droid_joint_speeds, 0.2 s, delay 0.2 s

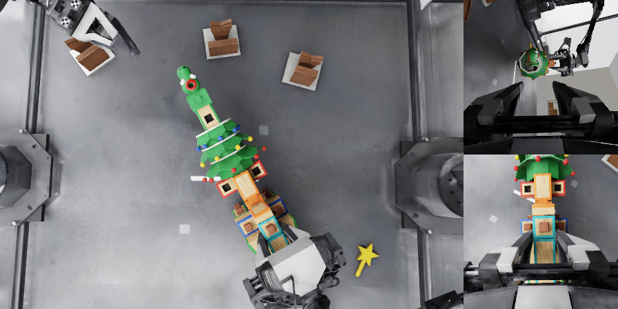R joints 34 8 17 -43 74 110, -87 -86 154, 56 32 -77, 50 -87 0, 31. L joints 69 16 29 -75 91 60, 220 164 176, -52 -84 -16, -28 -1 96, 46. Camera -7 -11 712, 9 -1 -100, 2 -100 1

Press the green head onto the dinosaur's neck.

[-0.08, -0.01, 0.01, 0.08, -0.09, -0.08, 1.00, -0.02, 0.14, -0.03, -0.07, -0.05, -0.08, 0.19]
